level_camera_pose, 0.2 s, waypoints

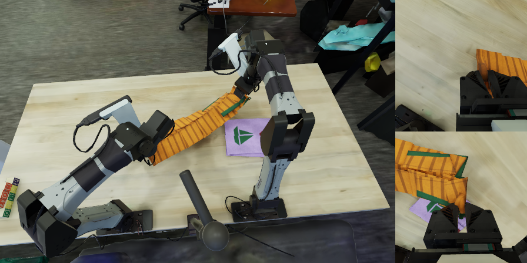R 173 672 542, -7 97 25, 68 -14 72, 12. L -224 676 353, -39 75 53, 81 1 58, 12. Camera 851, -1 87 48, 100 1 0
R543668385493597525568486572012 L444669338461575553581501558012

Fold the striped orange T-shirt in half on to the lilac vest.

R552665382492596527565484574000 L450665341461571559584501554000
